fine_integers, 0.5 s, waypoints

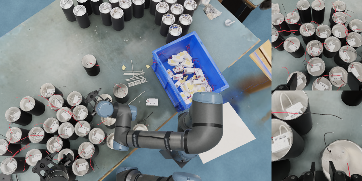R 514 -11 182, 34 2 -94, 5 -100 0, 27. L 371 295 434, 47 2 -88, 2 -100 -2, 88. Camera 160 15 1482, 21 -19 -96, -66 -75 0
51393,-1051,18152,-30849,-817,-5470,2749,37069,29542,43409,-30275,-191,-7561,8759

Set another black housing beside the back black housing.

52489,-1097,14498,-30914,-832,-5400,17,37070,29543,43412,-30275,-191,-7561,8760
